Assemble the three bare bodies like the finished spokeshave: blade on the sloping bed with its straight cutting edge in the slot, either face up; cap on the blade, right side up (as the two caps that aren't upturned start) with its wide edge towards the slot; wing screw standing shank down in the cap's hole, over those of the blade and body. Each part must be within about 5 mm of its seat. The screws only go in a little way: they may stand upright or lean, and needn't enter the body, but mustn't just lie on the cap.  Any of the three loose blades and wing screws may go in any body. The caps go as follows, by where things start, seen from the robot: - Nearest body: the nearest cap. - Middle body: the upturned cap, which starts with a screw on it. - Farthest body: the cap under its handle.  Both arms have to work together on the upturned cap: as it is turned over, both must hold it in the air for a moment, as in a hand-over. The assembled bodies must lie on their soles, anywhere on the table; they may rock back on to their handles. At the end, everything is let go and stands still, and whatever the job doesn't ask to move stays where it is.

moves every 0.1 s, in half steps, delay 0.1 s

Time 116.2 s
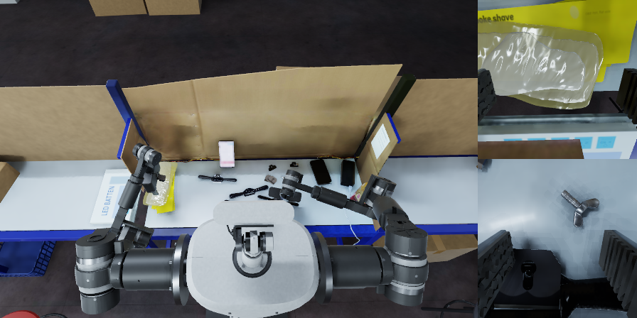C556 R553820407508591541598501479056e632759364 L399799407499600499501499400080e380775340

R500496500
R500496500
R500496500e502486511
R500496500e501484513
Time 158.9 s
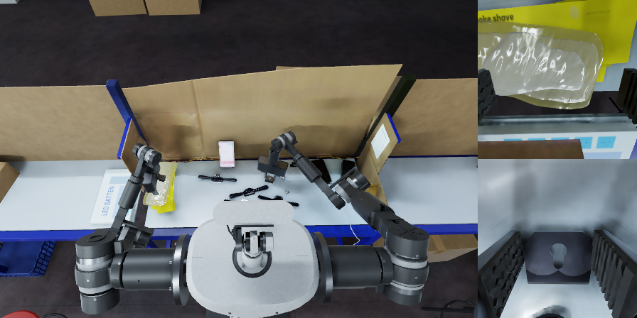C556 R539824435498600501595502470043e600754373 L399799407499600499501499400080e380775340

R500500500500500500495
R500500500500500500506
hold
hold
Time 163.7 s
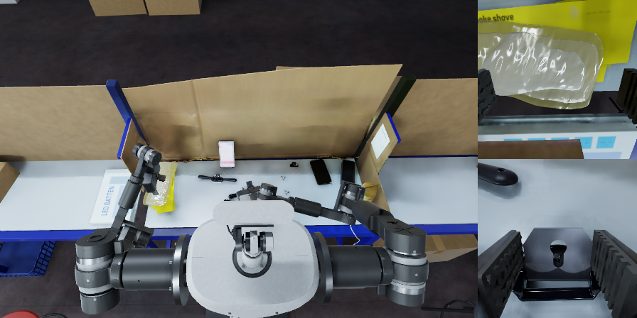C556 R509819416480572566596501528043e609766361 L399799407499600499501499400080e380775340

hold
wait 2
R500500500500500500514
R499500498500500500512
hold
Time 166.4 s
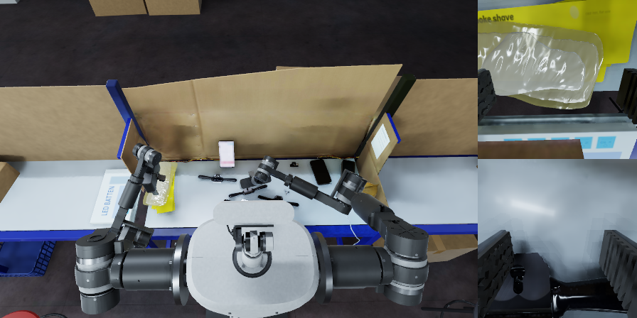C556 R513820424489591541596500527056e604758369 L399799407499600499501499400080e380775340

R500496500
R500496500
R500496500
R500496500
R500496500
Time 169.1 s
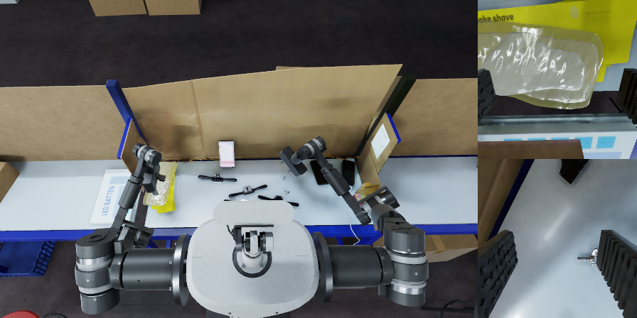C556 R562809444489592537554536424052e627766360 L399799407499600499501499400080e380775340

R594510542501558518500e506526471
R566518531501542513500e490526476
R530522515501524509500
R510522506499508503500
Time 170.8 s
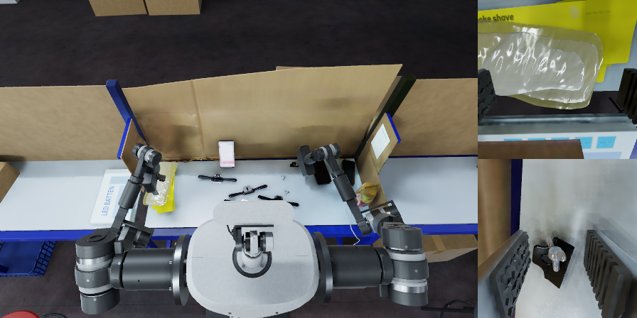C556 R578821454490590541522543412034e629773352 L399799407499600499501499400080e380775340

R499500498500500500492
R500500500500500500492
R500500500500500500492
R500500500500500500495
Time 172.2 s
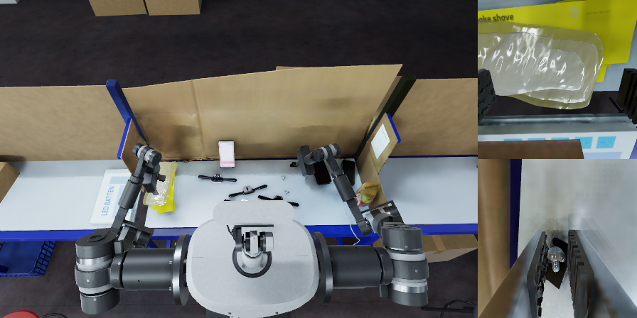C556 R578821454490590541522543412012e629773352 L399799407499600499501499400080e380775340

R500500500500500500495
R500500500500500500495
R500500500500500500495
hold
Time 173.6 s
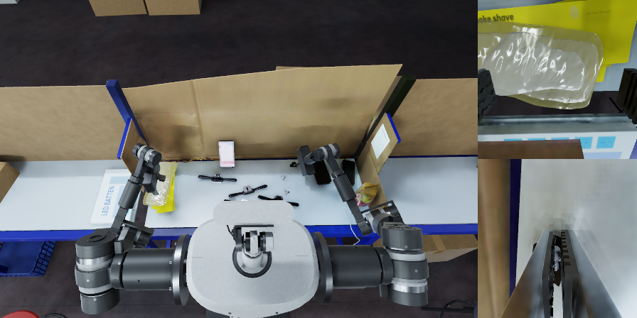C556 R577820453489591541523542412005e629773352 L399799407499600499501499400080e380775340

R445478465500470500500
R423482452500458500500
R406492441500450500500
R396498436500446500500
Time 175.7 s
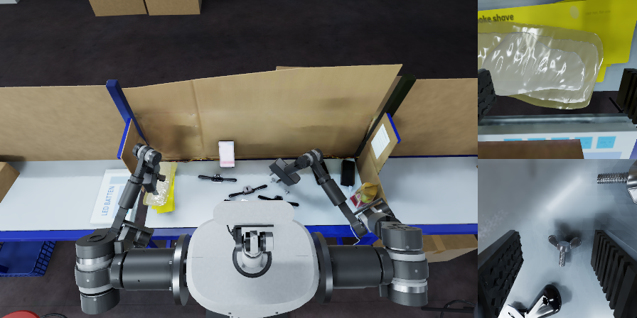C556 R544819432467591526571542444045e622772353 L399799407499600499501499400080e380775340

R503464498465500456500
R487452510468498456500
R487462510470498460500
R490478506485500479500
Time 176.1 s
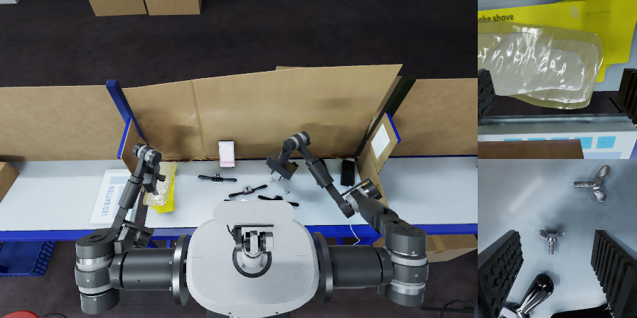C556 R546813431495600503578506438045e610761367 L399799407499600499501499400080e380775340

R487486505
hold
hold
hold
R514500508500492500525
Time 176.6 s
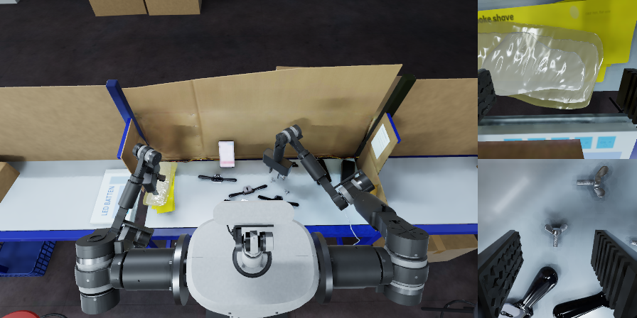C556 R544811432500600500579500438045e604755372 L399799407499600499501499400080e380775340

R529500518502482499525
R561500541507466496511
R585498559511452496500
R605496573511444496500
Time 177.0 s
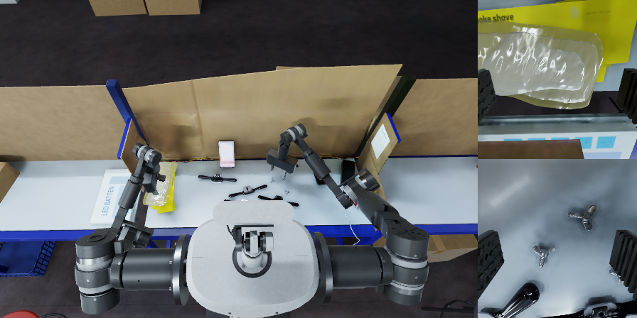C556 R552811437501600503590501456070e610753373 L399799407499600499501499400080e380775340

R614498577513438495500
R596506565510452494500
R572516548507466496500e538494498
R538518526503480498500e515504494
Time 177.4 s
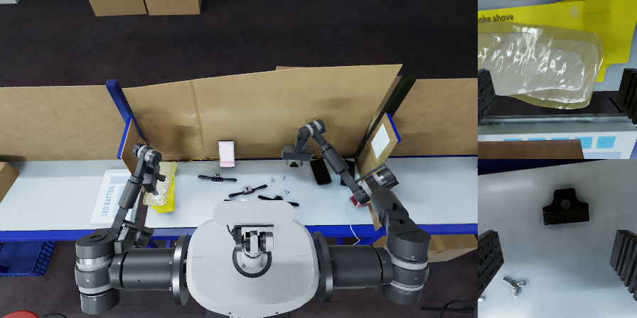C556 R571812451501599512600500495070e623749375 L399799407499600499501499400080e380775340

R516520507502494499500
R503512501
hold
hold
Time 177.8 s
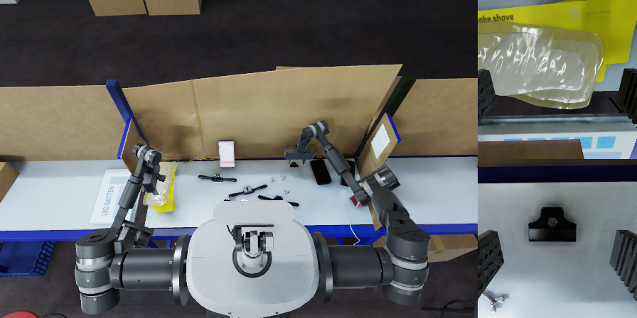C556 R574814454500599514600500501070e624750375 L399799407499600499501499400080e380775340

hold
R498512501500500500495
R496522500500500500495
R493532500500500500495
R490540499501500502495
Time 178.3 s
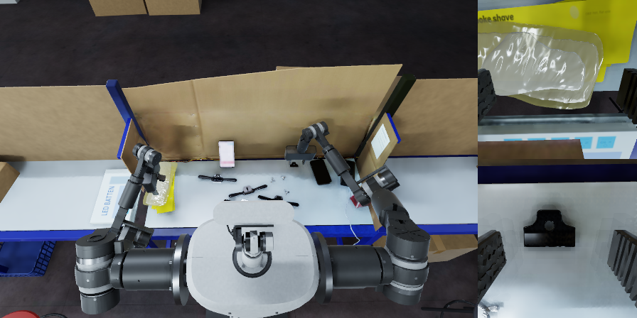C556 R574817454500599514600500501066e624750374 L399799407499600499501499400080e380775340

R492530498498500501495
R496518498498500501495
R497506499500500500495
R499502498500500500495
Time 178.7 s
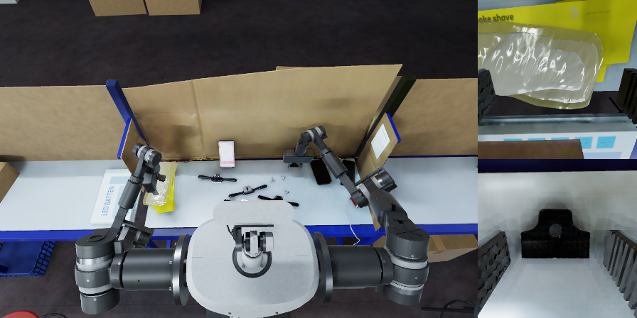C556 R573823454500599514600500501061e622752373 L399799407499600499501499400080e380775340

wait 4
R500502500
hold
R500504500
R500504500
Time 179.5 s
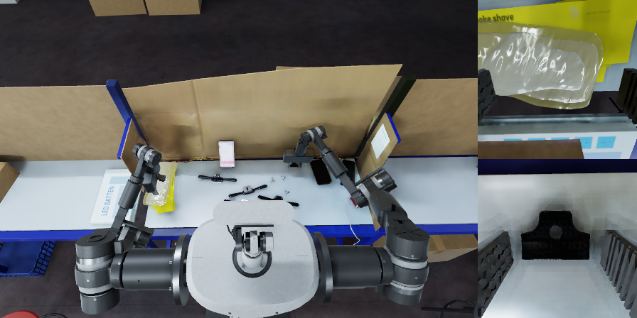C556 R573823454500599514600500501058e622752373 L399799407499600499501499400080e380775340

R500504500
hold
R497504499
R499504498
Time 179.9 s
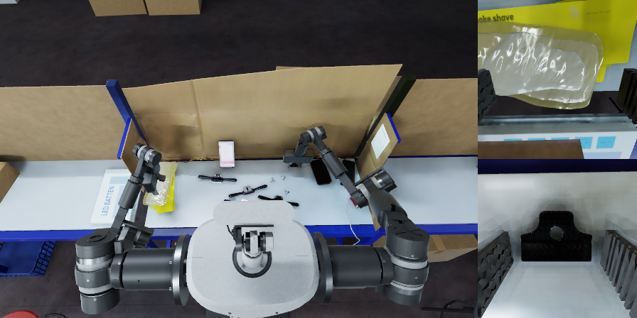C556 R573824454500599514600500501058e622752373 L399799407499600499501499400080e380775340

R500504500
R500504500
R500500500
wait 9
R499500498500500500495
R499500498500500500495
R500502500500500500492
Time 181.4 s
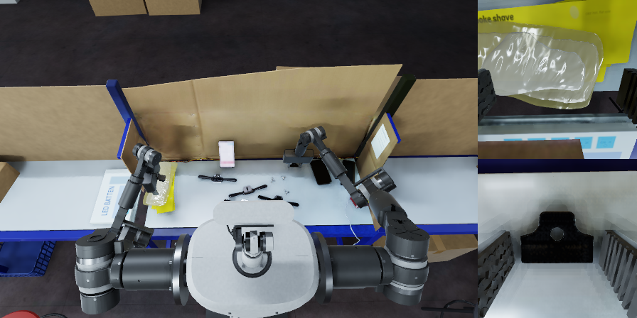C556 R572824454500599514600500501055e622752373 L399799407499600499501499400080e380775340

R500500500500500500492
R500500500500500500492
R500500500500500500492
R500500500500500500492
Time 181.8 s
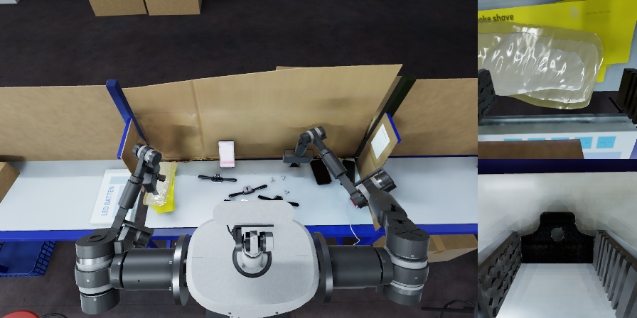C556 R572824454500599514600500501044e622752373 L399799407499600499501499400080e380775340

R500500500500500500492
R500500500500500500495
R500500500500500500495
R500500500500500500506
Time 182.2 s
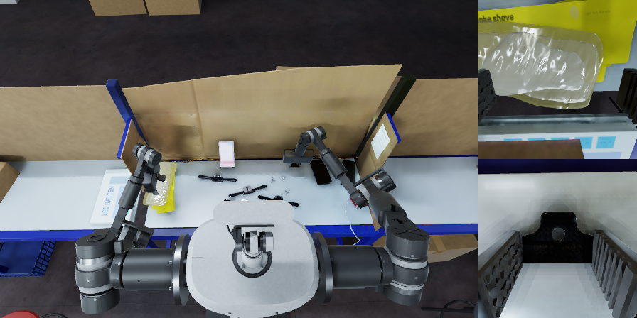C556 R572824454500599514600500501044e622752373 L399799407499600499501499400080e380775340

hold
hold
hold
R500496500 L516498500494494494475
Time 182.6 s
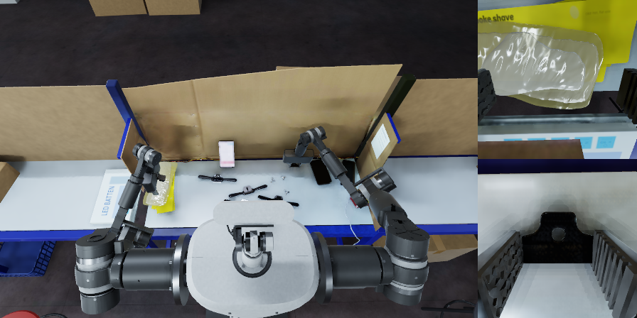C556 R572824454500599514600500501044e622752373 L399799407499600499501499400080e380774341

R500492500 L533494501490488490475
R495474499 L570488508480478477489
R490460494 L600484509471468466500
R470442480 L625476513465460456500
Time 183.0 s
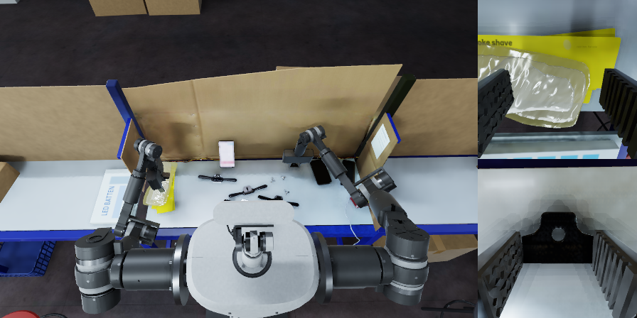C556 R571821453500599513600500501044e622752373 L409798407512598488514486402057e388773346

R453432467 L640474514460454451500
R434430455 L645472515459454450500
R421430444502500503500 L644472513459456450500
R417436442500498521500 L643472514459454450500
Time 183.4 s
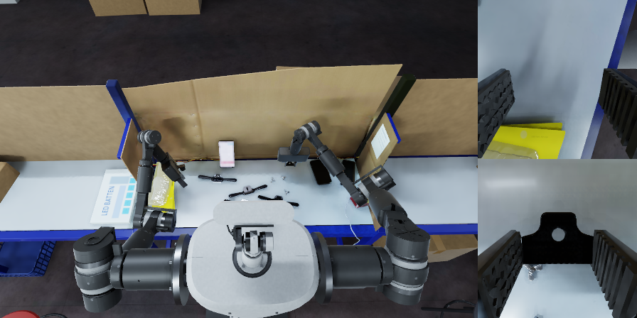C556 R562808445500599513600500499044e621752374 L436793410551581472535451420056e406771353

R420442442501496537500e503540470 L642472513459454450500
R435454443497498559500e530570441 L640474511457454451500
R438462441495498579500 L640476511457454451500e559532450
R452470442495498586500 L638476510459454450500e558538432
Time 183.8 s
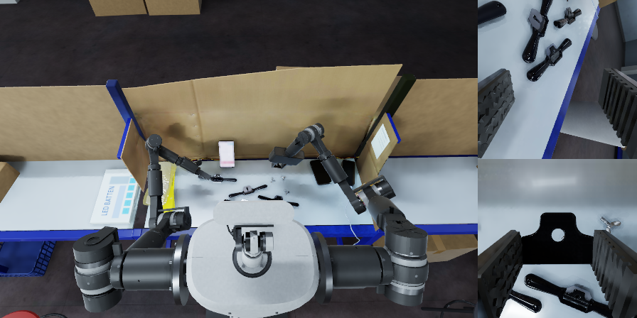C556 R543794433465593512594535503044e623761366 L465787414585548478534418454056e423774349

R455472443495498591500 L630482505458456452500
R458474444493500592500 L631480507459458454500
R454476441492498593500 L632480504463462457500e568528407
R450480446491498584500e421574384 L612486502473474469500e524528421
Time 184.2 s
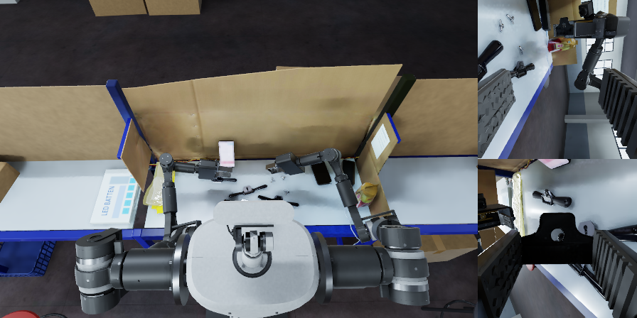C556 R532785422414549509550587505044e627779343 L492782418599511501511401489056e437780335

R445482453490498575500e396556405 L588504495481484483500
R441482467493500555500 L555504498492492493500
R444490479492500535500 L534504494e482508489
R459494489498500517500 L513502499e467510499
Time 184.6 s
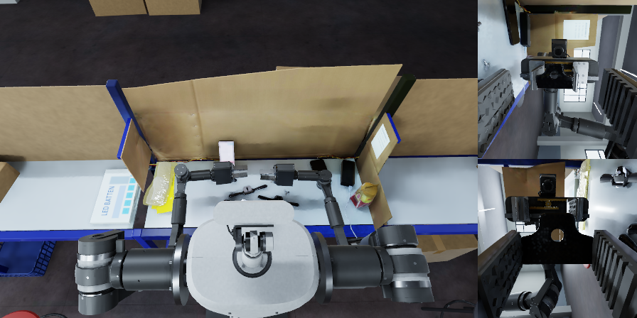C556 R522781414400505506505600501044e612789326 L508780418599500512500400500056e440783324

R474498499 L501508497
R488500500 L497504499
R496500500 Le488504500
Le488502500
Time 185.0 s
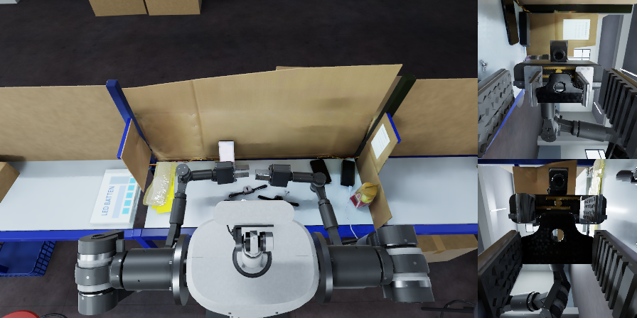C556 R517780413400500506500600500044e606790325 L509780418599500511500400500056e436784324

L499504498
hold
hold
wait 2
L509500504502500499478
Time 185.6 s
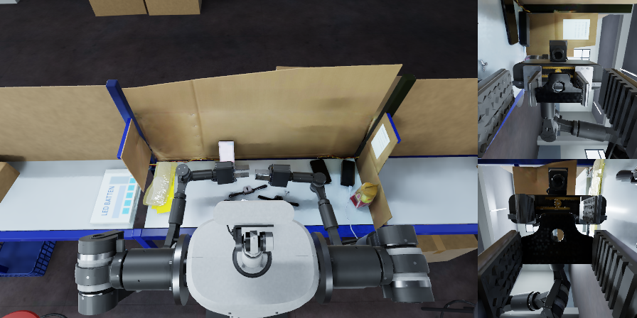C556 R517780413400500506500600500044e606790325 L509780418599500511500400501056e435785324

L516498507502500499478
L522500506501500502491e479502508
L529498506e472502507
L520506502
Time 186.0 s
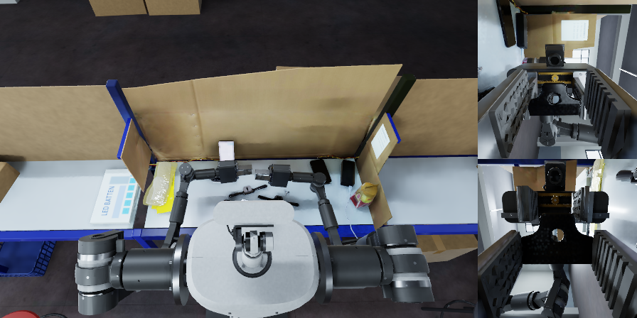C556 R517780413400500506500600500044e606790325 L513780420599500512500400499036e434784326

L517504502
L514500501e475502505
L510498501e462504506
L500508500
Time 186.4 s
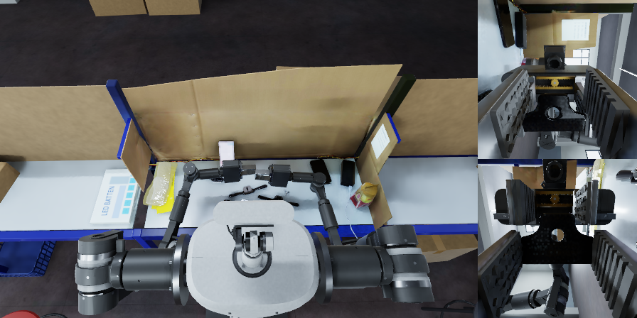C556 R517780413400500506500600500044e606790325 L517779420599500511500400499035e431784327

L497504499
hold
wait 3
L502500499502500499495
L503500498502500499495
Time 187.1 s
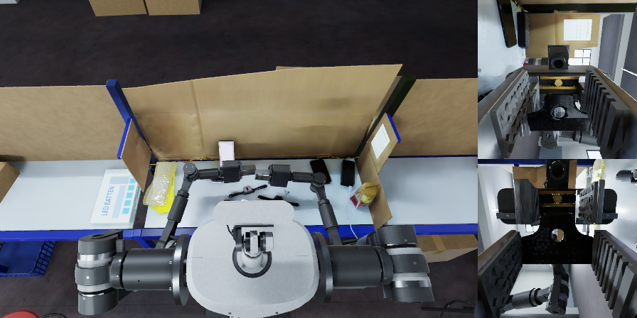C556 R517780413400500506500600500044e606790325 L517780420599501511501400499034e428785328

L503498498500500500490e473504502
L503498498500500500490e464504505
L500506496499500503490
L501502497500500500490
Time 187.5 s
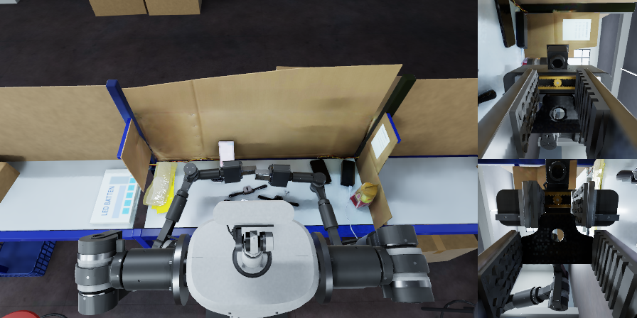C556 R517780413400500506500600501044e606789325 L518780420599500512500400499023e424785328

L499500498500500500490
L500500500500500500495e489500502
L500500500500500500495
L500502500500500500495
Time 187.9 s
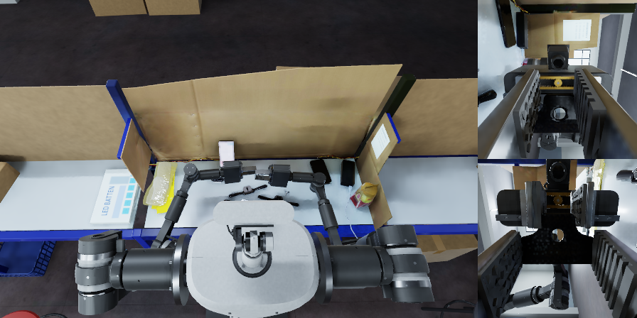C556 R517780413400500506500600501044e606789325 L518780419599500512500400500021e423785328

L500500500500500500505
hold
R500498500500500500515
R500500500500498500515
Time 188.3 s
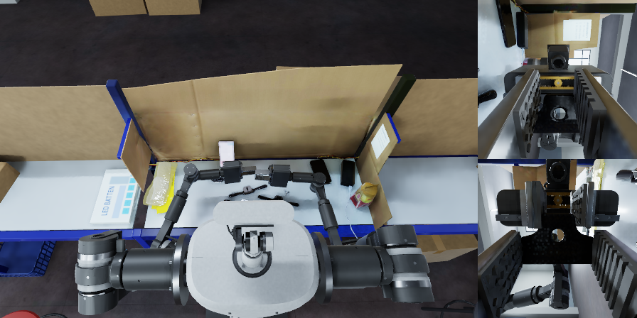C556 R517780413400500506500600501048e606789325 L518780419599500512500400500021e423785328

R500500500500498500506
hold
hold
hold
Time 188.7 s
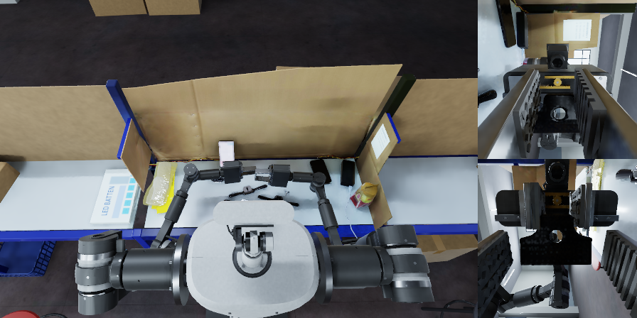C556 R517781413400500506500600500058e607789325 L518780419599500512500400500021e423785328

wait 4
R509500499500502500495
R515500498500502500495 L502500499
R529502502495504499494 L497500499
R542508505491508496500 L493498500e466500508
R550516510478522490500 L486508496499496514500e445502504
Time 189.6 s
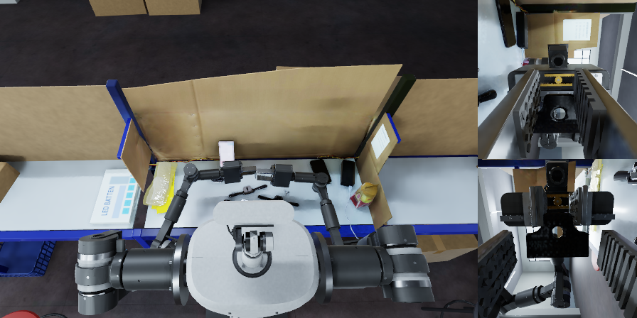C556 R521780414400501508501600498053e609790323 L518780419599500512500400500021e421785328

R553524515466536485500 L477526492498494532500
R548534518453550479500 L477538484497490555500
R542538524440558477500 L477550481495484575500
R539538524439562475500e480510454 L480554474496482588500
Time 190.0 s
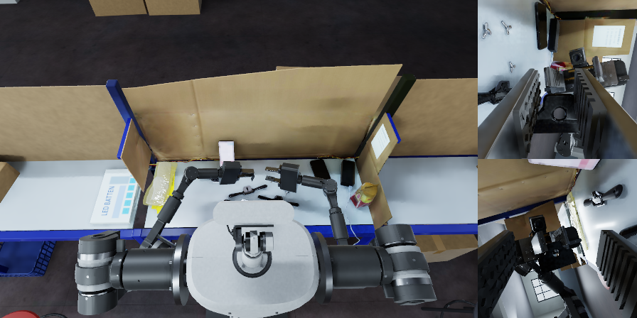C556 R531786419408520534507593465052e613793313 L513786418593531518530405506021e412785330

R539534524439562475500e449504484 L483554475495482595500
R536528526439562475500 L489548477495484595500
R534526531439564475500 L492544479495482595500
R531522533440564477500 L499542482495484591500e607418588
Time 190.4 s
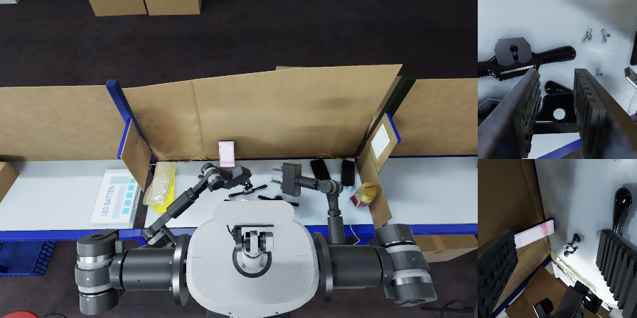C556 R541798423439560552497564423052e603793312 L507800412547585524583448520021e417777342

R528518532440562477500 L504540484495486586500e622408575
R525518532440562477500 L507532496496488569500
R522518534440562477500e432430625 L517526502499492549500
R521522532441558479500e459426628 L519516505499496526500
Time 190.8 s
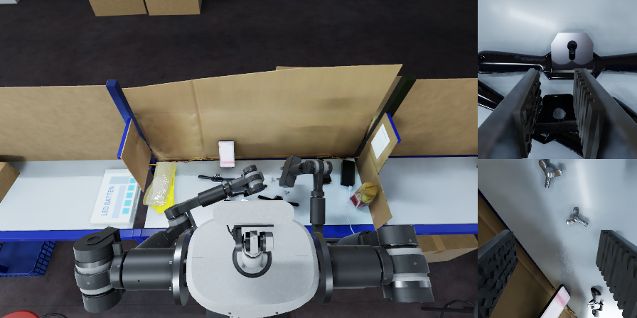C556 R549805428476590536463526411052e582784329 L506810409491597522595501531021e438762355

R529524534445554477500 L520508507500498512500e529458522
R521524525458542483500 L512502505e502468527
R515524517469530490500e502450571 L498496508
R511522507483516494500e524478541 L498498504
